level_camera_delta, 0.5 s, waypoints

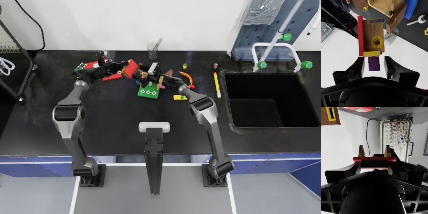R -108 828 695, -93 1 38, -38 -5 -92, 58. L -184 800 720, 63 37 68, -70 64 30, 39. Camera 1038, 2 87 50, 100 -2 0

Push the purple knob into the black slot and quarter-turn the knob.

R501501503499503499459 L488489489501500500501
